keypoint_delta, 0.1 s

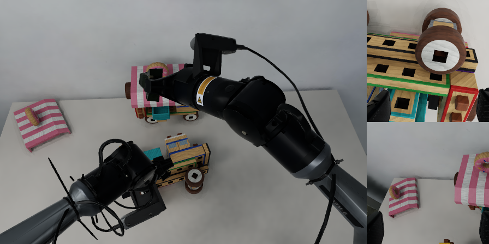R -37 396 348, -57 50 65, 81 46 36, 75. L -91 638 242, -3 97 26, -91 9 -41, 67. Camera 800, 0 84 54, 100 0 0

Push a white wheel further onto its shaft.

R482522513508536492527520491 L508522493482495498497509486
